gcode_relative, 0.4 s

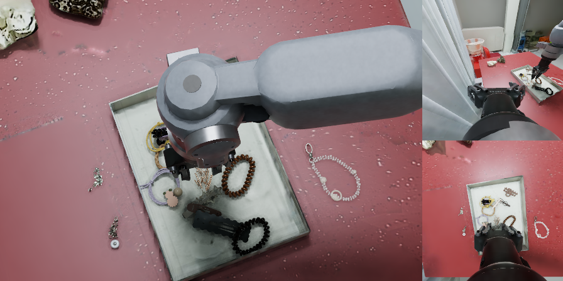R 369 16 49, 0 1 -100, -4 -100 -1, 33. L 300 345 213, 78 -21 -59, -27 -96 -2, 102. Camera 109 69 1021, 30 -8 -95, -26 -97 0

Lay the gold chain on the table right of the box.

T1 G91 G1 X0.7 Y-2.5 Z-1.0 A0.0 B0.0 C0.2 S33.8
